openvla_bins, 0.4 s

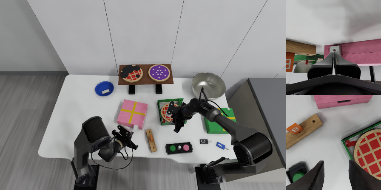R 157 136 898, -40 37 84, 35 -78 51, 32. L -65 225 965, 44 -22 87, -83 -47 30, 0. Camera 982, 0 -55 -84

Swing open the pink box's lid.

128 128 128 128 128 128 81 136 119 144 131 128 127 0
